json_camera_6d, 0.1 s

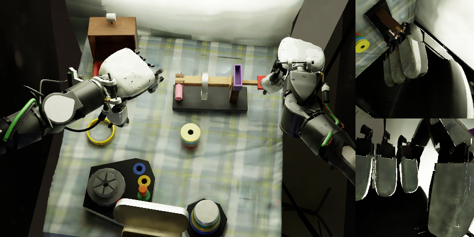R 201 -87 1049, -62 -5 78, -53 77 -36, 0, tips 43 84 63, 45 59 67, 27 75 4, 41 71 -10, 53 70 -27. L -87 -34 1023, 27 47 84, 64 -74 22, 71, tips 15 -120 84, 15 -24 86, 19 -74 17, 37 -73 8, 51 -74 -6. Camera 1016, 0 -43 -90
{"right": {"position": [0.201, -0.087, 1.049], "rotation": [0.582, 0.639, 0.503, -0.529, 0.767, -0.364], "gripper": 0.000, "thumb": [0.043, 0.084, 0.063], "index": [0.045, 0.059, 0.067], "middle": [0.027, 0.075, 0.004], "ring": [0.041, 0.071, -0.010], "little": [0.053, 0.070, -0.027]}, "left": {"position": [-0.087, -0.034, 1.023], "rotation": [-0.725, -0.477, 0.497, 0.636, -0.741, 0.216], "gripper": 0.071, "thumb": [0.015, -0.120, 0.084], "index": [0.015, -0.024, 0.086], "middle": [0.019, -0.074, 0.017], "ring": [0.037, -0.073, 0.008], "little": [0.051, -0.074, -0.006]}}

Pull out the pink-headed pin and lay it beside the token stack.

{"right": {"position": [0.199, -0.088, 1.049], "rotation": [0.578, 0.639, 0.508, -0.526, 0.767, -0.367], "gripper": 0.000, "thumb": [0.043, 0.084, 0.063], "index": [0.045, 0.059, 0.067], "middle": [0.027, 0.075, 0.004], "ring": [0.041, 0.071, -0.010], "little": [0.053, 0.070, -0.027]}, "left": {"position": [-0.068, -0.039, 1.015], "rotation": [-0.608, -0.616, 0.500, 0.764, -0.624, 0.161], "gripper": 0.077, "thumb": [0.015, -0.120, 0.084], "index": [0.015, -0.024, 0.086], "middle": [0.019, -0.074, 0.017], "ring": [0.037, -0.073, 0.008], "little": [0.051, -0.074, -0.006]}}
